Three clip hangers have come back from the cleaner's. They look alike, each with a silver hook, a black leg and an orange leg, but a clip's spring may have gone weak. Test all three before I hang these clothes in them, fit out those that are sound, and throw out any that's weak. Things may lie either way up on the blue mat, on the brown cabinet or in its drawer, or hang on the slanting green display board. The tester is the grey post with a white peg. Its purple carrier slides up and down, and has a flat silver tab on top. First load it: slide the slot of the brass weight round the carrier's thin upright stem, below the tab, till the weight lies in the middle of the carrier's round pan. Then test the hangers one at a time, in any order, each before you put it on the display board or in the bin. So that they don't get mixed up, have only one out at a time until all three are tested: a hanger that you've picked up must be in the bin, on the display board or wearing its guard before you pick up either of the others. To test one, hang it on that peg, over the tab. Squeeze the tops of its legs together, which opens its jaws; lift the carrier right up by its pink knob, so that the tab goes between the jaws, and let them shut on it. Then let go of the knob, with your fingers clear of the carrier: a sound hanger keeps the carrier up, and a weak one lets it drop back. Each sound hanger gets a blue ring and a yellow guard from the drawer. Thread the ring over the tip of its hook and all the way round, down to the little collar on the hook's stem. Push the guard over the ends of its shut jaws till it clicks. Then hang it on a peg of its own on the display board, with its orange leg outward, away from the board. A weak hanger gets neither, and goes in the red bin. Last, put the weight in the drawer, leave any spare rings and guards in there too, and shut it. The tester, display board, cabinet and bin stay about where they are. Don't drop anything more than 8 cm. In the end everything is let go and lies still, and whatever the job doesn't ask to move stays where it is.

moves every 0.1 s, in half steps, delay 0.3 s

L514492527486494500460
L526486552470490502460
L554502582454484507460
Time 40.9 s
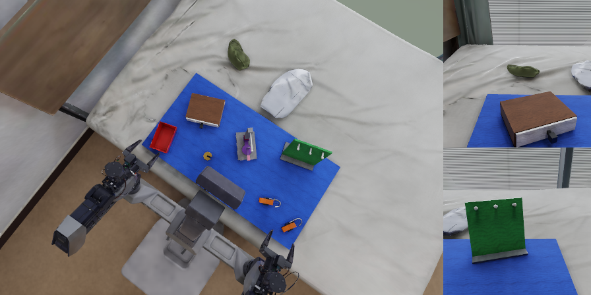C581 R560740196549544575583502444095 L422737289552539576583498444095

L578524592446486510478
L590558599449480518490
L615580593450486520500
L627612578455488523500
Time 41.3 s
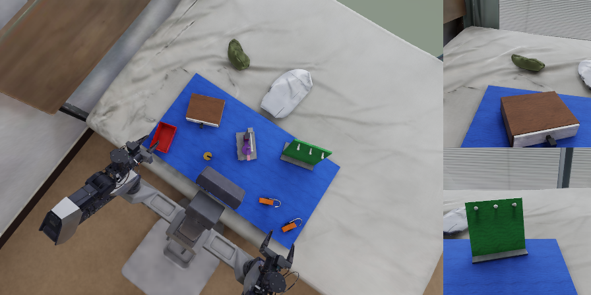C581 R560740196549544575583502444095 L427734299546551572587488453046

L631632567459486526500
L630654544466488528500
L627668526470492528500
L615674501475494527500
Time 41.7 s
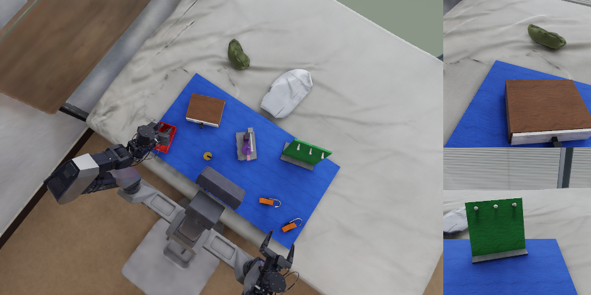C581 R560740196549544575583502444095 L441742314534569564593485466040

L601672484479496526500
L574646473484500523500
L550612470488502518500
L524558481494502509500
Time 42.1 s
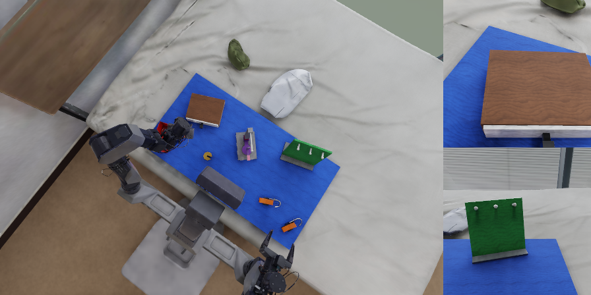C581 R560740196549544575583502444095 L460764320520580557597492476040

L510524490
L504506495
L502504496
L502504496
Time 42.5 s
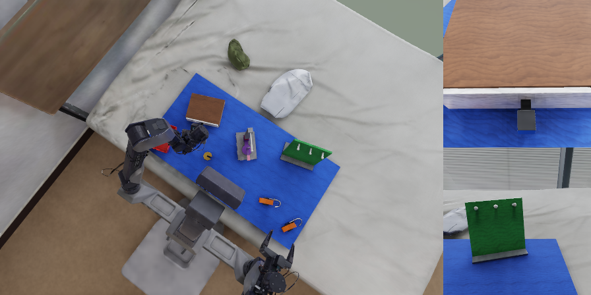C581 R560740196549544575583502444095 L468781317512584552597500477040

L502502496
L502502496
L502504496
L502504496
L502504496
L502502496
L502502496
L502502496
L506526515
L508548536498500501500
L504556541
L500554532
L501546523
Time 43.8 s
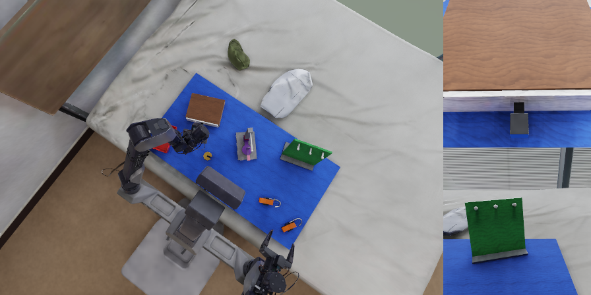C581 R560740196549544575583502444095 L469781317514584552597498476040

L502544520
L501528512
L499516503
L502506499
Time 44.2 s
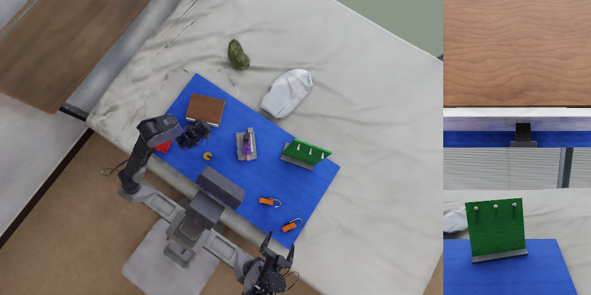C581 R560740196549544575583502444095 L470791325513584552597499477040

hold
hold
L499504498
L499504498
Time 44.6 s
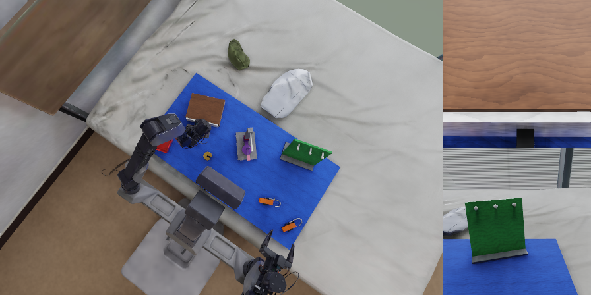C581 R560740196549544575583502444095 L470793326512584552597499478040

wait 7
L500500500500500500460
L500500500500500500460
L500500500500500500475
L502500499500500500485
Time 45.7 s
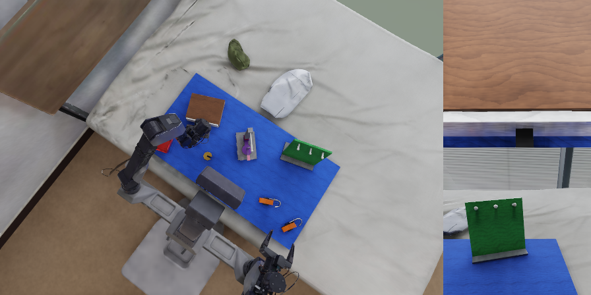C581 R560740196549544575583502444095 L471794326513585552597499477033

L500500500500500500485
L500500500498500501485
hold
hold
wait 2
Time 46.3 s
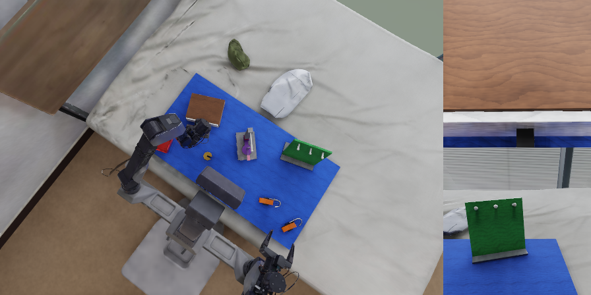C581 R560740196549544575583502444095 L471794326512585552597500477016

L493498473
L488496447
L479500424
L479500417
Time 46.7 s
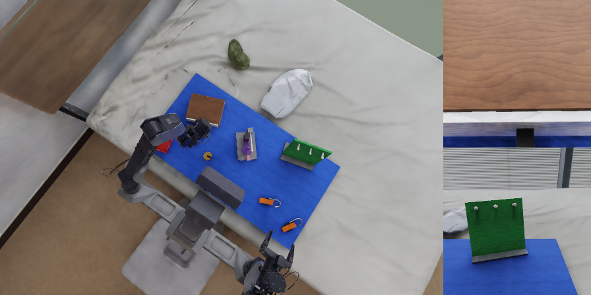C581 R560740196549544575583502444095 L471794326512585552597500477016

L478500415
L477502417
L478502423
L480502429
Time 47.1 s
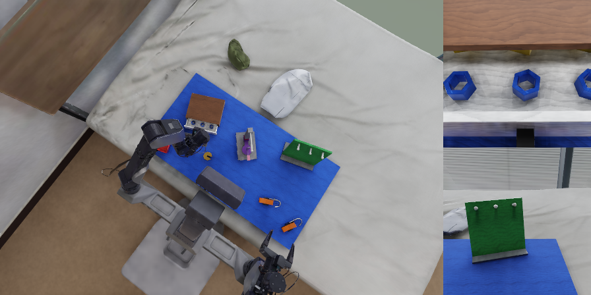C581 R560740196549544575583502444095 L468794314512584552597500478016

L487502456
L491502480
L495500493
L495500496
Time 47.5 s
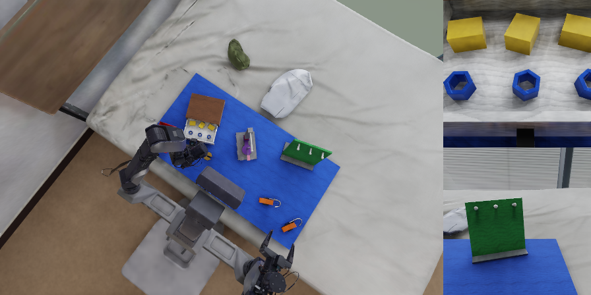C581 R560740196549544575583502444095 L465793301512585552597499478016

L495500496
L495500496
L496500498
L495500496
L495500496
L495500496
L495500496
L495500496
L496500498
L496500498
L496500498
L496500498501500502519
L496500498501500502519
L499500498500500500515
hold
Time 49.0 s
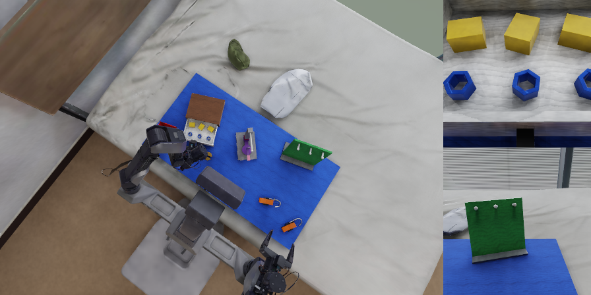C581 R560740196549544575583502444095 L464794299513585552597499477017

hold
hold
hold
hold
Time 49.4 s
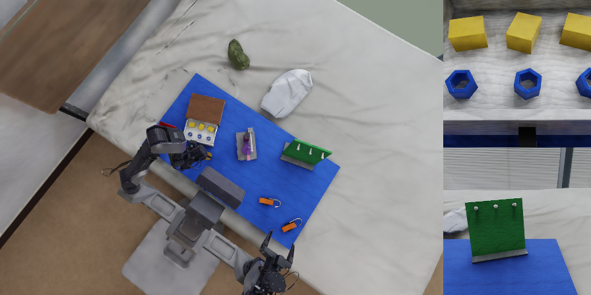C581 R560740196549544575583502444095 L464794299512585552597500478033

hold
L498478489500502500500
L495454479498504501500
L505456472496524501500
L517468471492544498500
L513486469493554500500
L510494472494556502500
L508498470496558498500
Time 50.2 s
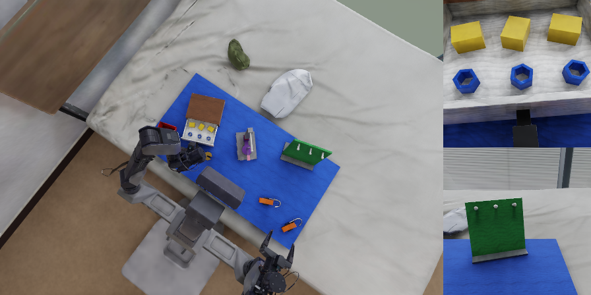C581 R560740196549544575583502444095 L463788294516586548594501466033

L508500473498558497500
L503502473502556496500
L505502475505554494500
L501504477505544497500
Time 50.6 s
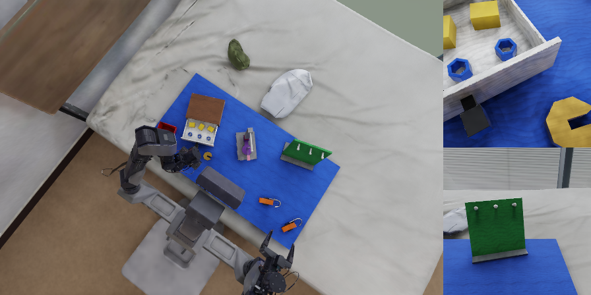C581 R560740196549544575583502444095 L466788287533588533571499429033

L499504484503532498500
L501502494502516499500
hold
hold
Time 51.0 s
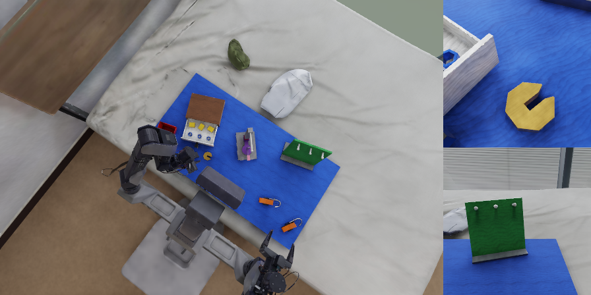C581 R560740196549544575583502444095 L468787281546586521542500409033

hold
L517516510504504492528
L533532516505508487528
L530544516504506488517
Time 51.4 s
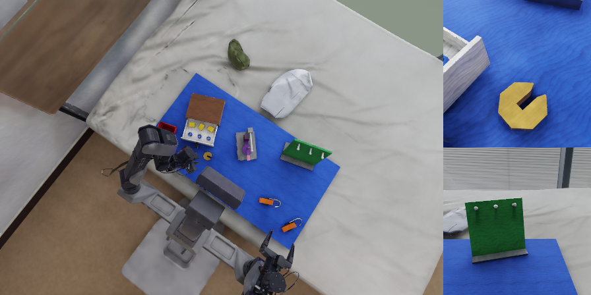C581 R560740196549544575583502444095 L468788281548586519538500408033

L526544513504504492500
L521536512
L518530509
L517526508
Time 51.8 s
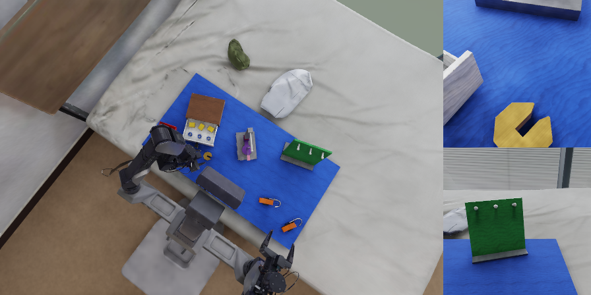C581 R560740196549544575583502444095 L473791283555581519534499406061

L516526506
L509518503
L504508502
L504500502
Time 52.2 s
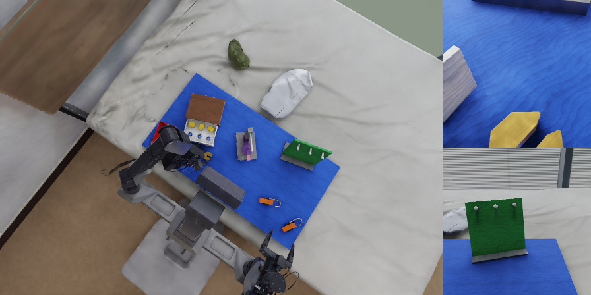C581 R560740196549544575583502444095 L477798285557580520533500406062

L504498502
L504498502
L504498502
L504498502
L504498502
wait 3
L501498502499502498460
L501500502499502498460
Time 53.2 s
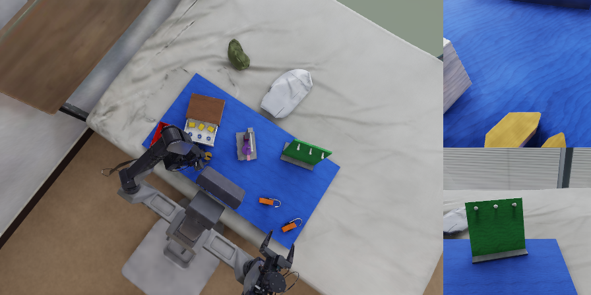C581 R560740196549544575583502444095 L478799285556580520533500406062

L499500503500500500460
L498500501500498500460
L499500503500498500460
L498500501500500500460
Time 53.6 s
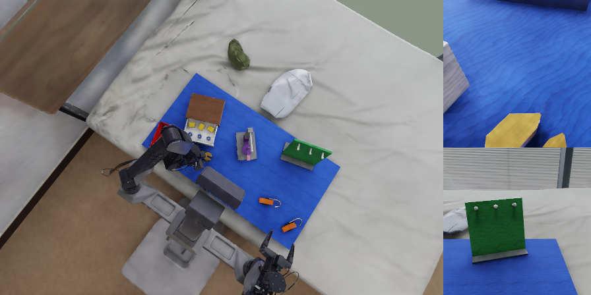C581 R560740196549544575583502444095 L478799285557580519532499405044

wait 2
L497486499
L496472501
L497448499
L497434499
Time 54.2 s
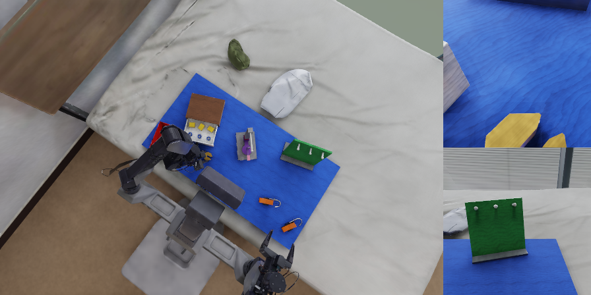C581 R560740196549544575583502444095 L478799285557580519532499405044

L499432498
L500436500
L501458502
L504478502
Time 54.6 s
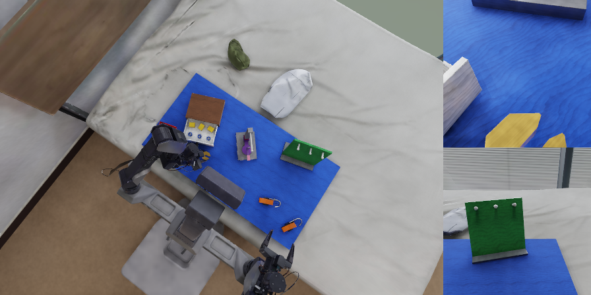C581 R560740196549544575583502444095 L476792285555581519532500405044

L502492499
L502496499
L502496499
L502496499
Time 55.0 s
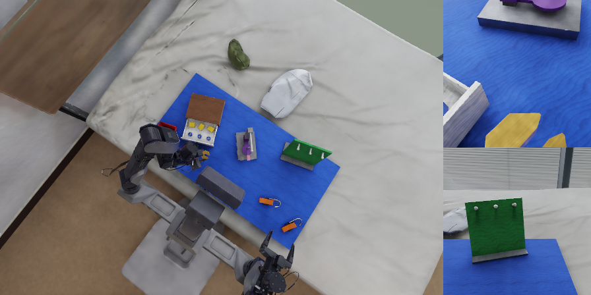C581 R560740196549544575583502444095 L476786285556580520533500405044

L502496499
L502496499
L502494499
L502496499
L502496499
L502496499
L502496499
R502498499487502509462 L532490500500510500490
R503494498472506519462 L562486501500520500490
R510490500457510529475 L601482523499526496490
R518496502449514535494 L617488539499528496490
R523512506446514542500 L621496560499524496490
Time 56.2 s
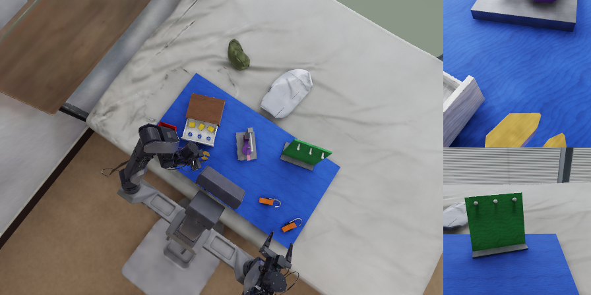C581 R560740195548550573583502444073 L477787284554582516528500404044

R527524511446516545500 L616506570501522497490
R529542514446514549500 L606514573501518497490
R535552515448516551500 L599518570501514497490
R554572504446530549500 L579518558501512497490
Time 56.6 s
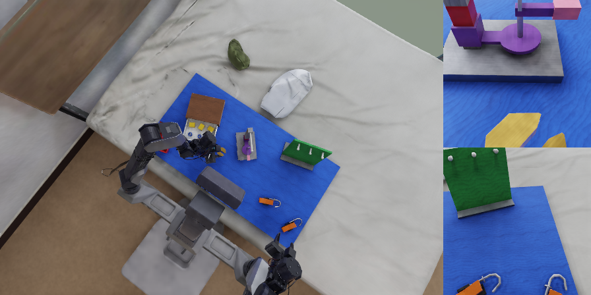C581 R563740195539579548577502436058 L499785291558581504508499400044

R552584508450526551500 L562512545501508497490
R553602500451526556500 L531508524
R557614497452528557500 L514502510
R557628487453530559500
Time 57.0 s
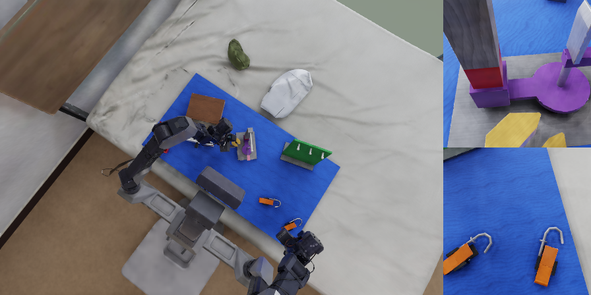C581 R569748198515597518569503428058 L516788303559581498497499400044

R557636480454532561500 L506494501
R546624475461530553500 L506494501
R538612474469526546500 L503496501
R520572479480518528500 L503496501
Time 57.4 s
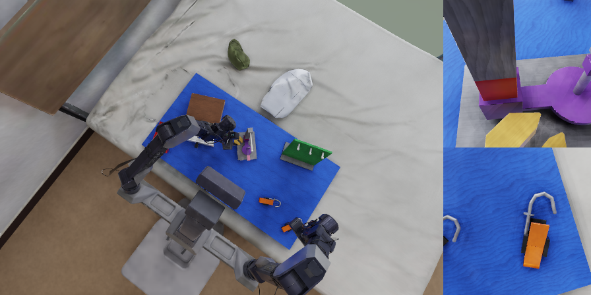C581 R578765199486599493557502418058 L518789305558581497496499400044

R505534487491508511500 L503496501
R499504496 L503496501
L503496501
L503496501
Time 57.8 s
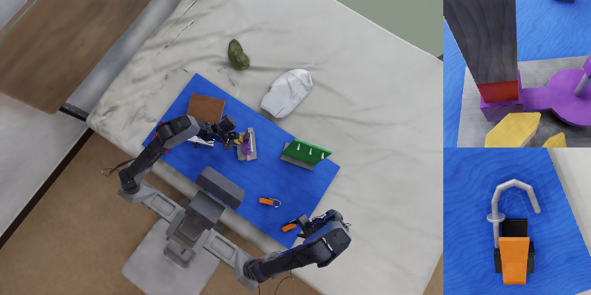C581 R584781196462590481546500411058 L518789305559581497496499400044

L503496501
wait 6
L517502486
L533508470503502498490
L536512463
L537508458
L536502461497504495490
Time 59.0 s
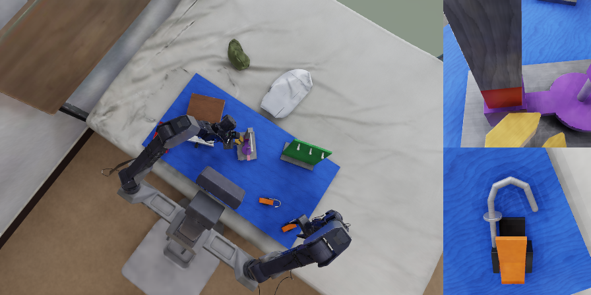C581 R584781195461590480545500411058 L520789305559581499497501400044

L532498466
L522502475
L517506476
L515508473
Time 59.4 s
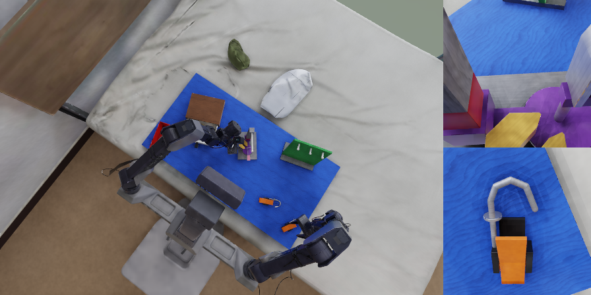C581 R584781195461590480545500411058 L525790300559580498496501400044

L515510473
L513510484
L508514490
L502512496
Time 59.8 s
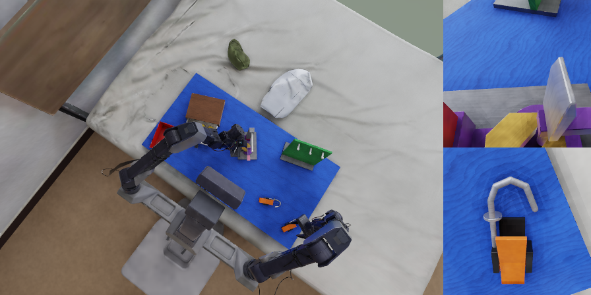C581 R584781195461590480545500411058 L528790296560580498496501400044

L501508497
hold
hold
hold
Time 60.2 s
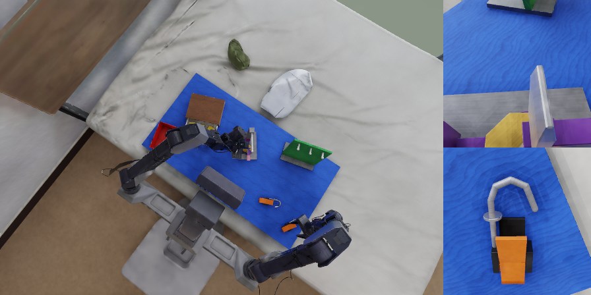C581 R584781195461590480545500411058 L530791294560580497495500400044

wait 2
R497526499 L500502500500500500514
R493554500499500503500 L500500500500500500512
R486566500 L500500500500500500510
R479568498498498508500 L496504498
R477554499500496507500 L484490499
